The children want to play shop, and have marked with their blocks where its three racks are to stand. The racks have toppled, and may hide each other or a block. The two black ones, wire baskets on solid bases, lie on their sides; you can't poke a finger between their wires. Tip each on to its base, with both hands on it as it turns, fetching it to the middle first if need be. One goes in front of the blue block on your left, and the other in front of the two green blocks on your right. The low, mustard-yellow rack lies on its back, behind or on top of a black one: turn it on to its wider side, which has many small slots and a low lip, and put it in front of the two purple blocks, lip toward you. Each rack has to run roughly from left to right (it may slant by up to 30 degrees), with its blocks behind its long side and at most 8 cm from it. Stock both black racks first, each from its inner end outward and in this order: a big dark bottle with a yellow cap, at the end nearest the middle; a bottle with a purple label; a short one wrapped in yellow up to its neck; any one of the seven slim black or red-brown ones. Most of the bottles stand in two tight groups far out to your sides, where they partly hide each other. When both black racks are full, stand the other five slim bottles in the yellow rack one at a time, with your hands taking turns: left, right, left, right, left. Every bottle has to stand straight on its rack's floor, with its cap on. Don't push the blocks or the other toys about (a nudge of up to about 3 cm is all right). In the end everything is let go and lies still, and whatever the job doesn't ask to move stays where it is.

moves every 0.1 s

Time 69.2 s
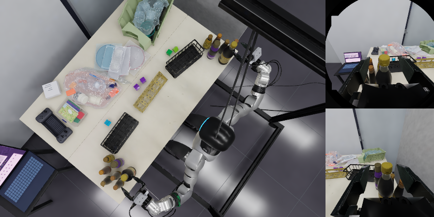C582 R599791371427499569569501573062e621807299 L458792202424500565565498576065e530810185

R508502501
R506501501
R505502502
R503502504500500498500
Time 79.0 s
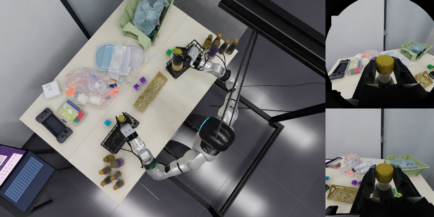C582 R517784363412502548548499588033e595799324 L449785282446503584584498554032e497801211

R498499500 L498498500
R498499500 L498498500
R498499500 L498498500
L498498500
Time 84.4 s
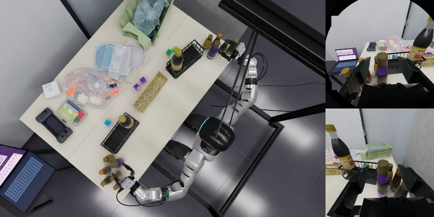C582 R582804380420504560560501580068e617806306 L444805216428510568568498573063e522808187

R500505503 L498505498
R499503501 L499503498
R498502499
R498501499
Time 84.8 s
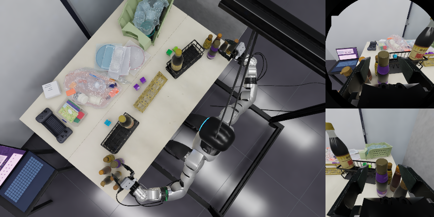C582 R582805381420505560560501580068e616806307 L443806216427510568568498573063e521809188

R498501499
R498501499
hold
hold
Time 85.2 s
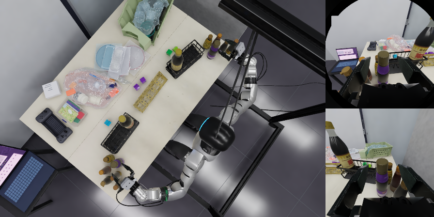C582 R582805380420506560560500580068e616805307 L443806216427510568568498573063e521809188

hold
hold
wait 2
R495503503 L496503505
R491506506 L492506509
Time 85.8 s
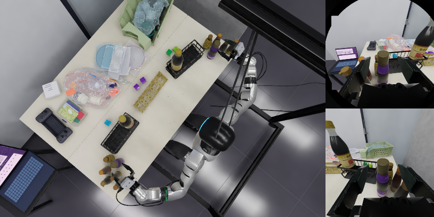C582 R581806381419505558559500581068e616806308 L443807217428510568569498573063e521809188

R486510511 L487510513
R484514515500502499500 L483513515
R486514514 L484513514
R489513511 L487512511499499501500
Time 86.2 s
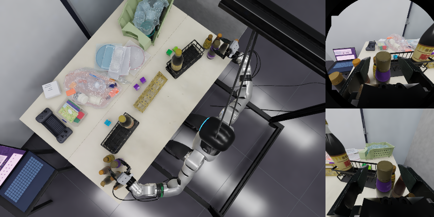C582 R575809385419505559559499581068e611807311 L438810222428510568569498573063e517810191

R493511508 L492508507
R495507506 L494505506
R498505503499500499460 L497503504500500500460
R499502502500500499460 L498501503500500500460
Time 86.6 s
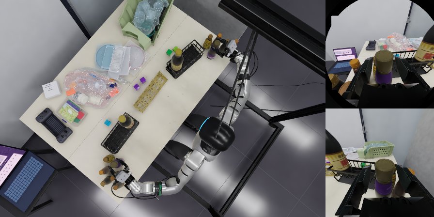C582 R573811386420506559559499580046e609807313 L436813223427511568568499573042e515811193

R499501501500500500460 L499499502501500500460
R499500501500500500464 L499499502501500500467
R499500501500500500466 L499499502501500500467
R499500501500500500466 L499499502500500500467
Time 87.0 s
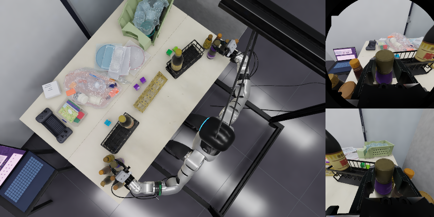C582 R573811387420506559559499580034e609807313 L436813223427511568568499573034e515811193

R499500500500500500466
R499497500 L500497501
R499493500 L500495501
R500480499 L501488499
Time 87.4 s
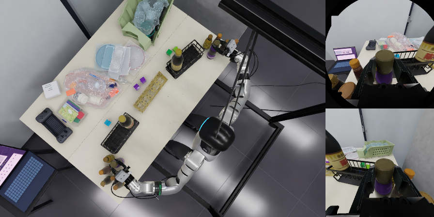C582 R573811386420508559559500581034e610806313 L436813223427512567568499573034e515810193

R501467499 L501481498
R502448498502500502490 L503468494
R501432497504499504490 L503456493502501504490
R500440497503499504490 L503456494502501505490
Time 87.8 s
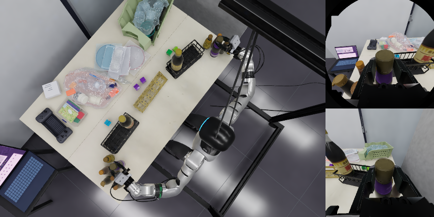C582 R575797386420511559560499580034e613800314 L436806220427515566567498574034e515806191

R501453497502500504490 L503465496503501504490
R501472498502500503490 L503477498502501503490
R500482499503500503490 L502483500502501504490
R499486499504499503490 L501486502501502504490
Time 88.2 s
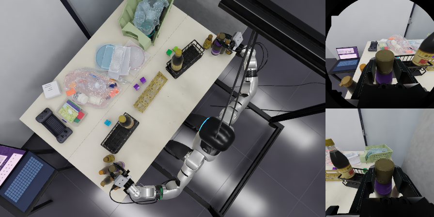C582 R575791386420510560560501580034e614795314 L437802219427515566567497574034e514804190

R499487499504499503490 L501487502501502504490
R499487499504499503490 L501488502501501504490
R499487500504500503490 L500488501502501504490
R499490500503500502490 L500489502501501504490
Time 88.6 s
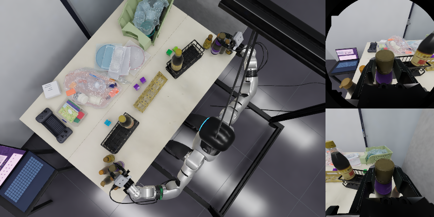C582 R575789386420508560560500580034e613795314 L437800220427513567568498574034e514804189

R499493500 L500493501501501503490
R499496499 L500495500
R499498499 L500497500
hold
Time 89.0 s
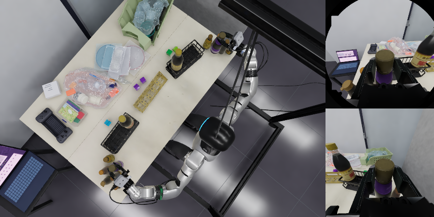C582 R574787386420506559559499580034e613795314 L437799220427511568568499573034e514803190

hold
R501502501
R501502501
R501502501
hold
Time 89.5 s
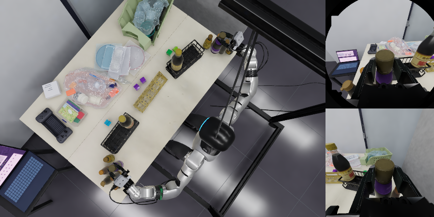C582 R575787386420506560560499580034e613795314 L437799220427511568568499573034e514803190

hold
hold
hold
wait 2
R495497498500499500490 L500495504500501500490
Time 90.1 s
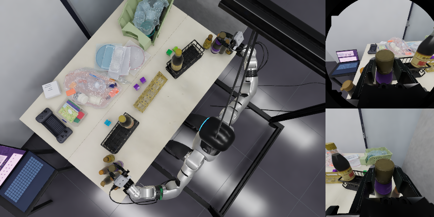C582 R575788386420506560560500580034e613795315 L437798220427511568568499573034e514803190

R489494497500497500490 L500489508500503500490
R478489494500495500490 L501480516500507499490
R470485492500493500490 L501476521499509498490
R471487491499493500490 L501480520500508497490
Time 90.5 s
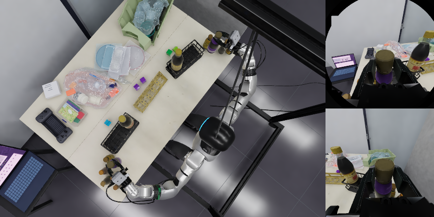C582 R567783384417506555555498583034e612793316 L437789226433509574574501567034e510798191

R469488491498493500490 L501483522500508497490
R466489491498493500490 L501485526500509496490
R466489491499493500490 L501484526499509497490
R465494490499493499490 L501493530499508496490
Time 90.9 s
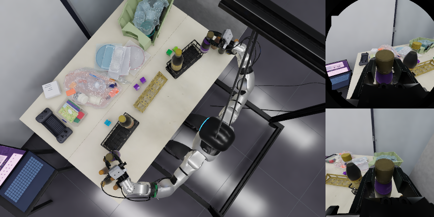C582 R556778381412505548548498588034e608790319 L438779236442508581582502558034e506791194

R464500490498493499490 L500503535499507495490
R464502490498493499490 L501507536499506496490
R464504491498494499490 L501508537498505497490
R464506491499494499490 L502510540498505497490
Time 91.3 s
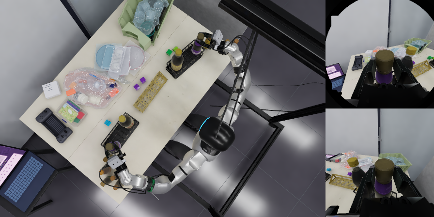C582 R543777378409506541541498591034e604790322 L438778248449509586586501551034e502789198

R464507490499494500490 L502509542499506497490
R467511491499494500490 L501512541498506497490
R470512492499495500490 L500513541498505498490
R480508495500497500490 L498513528497502498490
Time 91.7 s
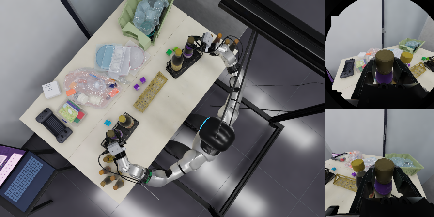C582 R532781375406508534534500594034e599791324 L440779263457509590590499544034e497790205

R489509498 L497515516
R494510499 L496517509498500499490
R496510499 L498516508
R497509499 L498514506
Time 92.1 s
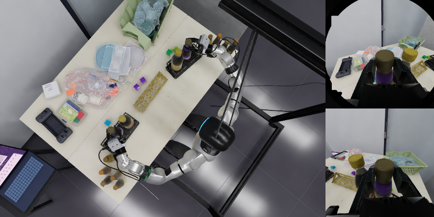C582 R530786375406509534534500594034e599794324 L439785266457512590590498543034e497793207

R498510500 L499515503
R498512499 L499516503
R496515499 L500518505
R494513499 L500515507
